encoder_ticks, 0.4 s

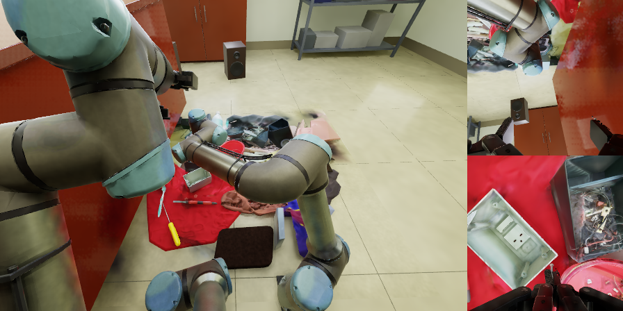R joints -46 -119 -78 -73 90 149, 581 148 130, 0 0 -100, 97 -25 0, 3. L joints -75 -55 -83 -77 84 15, 348 152 689, 82 11 -56, -3 99 15, 88. Camera -80 -2 889, 68 0 -73, -2 -100 -2
1530,691,1156,1220,3074,3746,3,1191,1425,1105,1173,3002,2216,88

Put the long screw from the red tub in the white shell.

1599,699,1120,1247,3074,3981,0,1191,1425,1105,1173,3002,2216,88
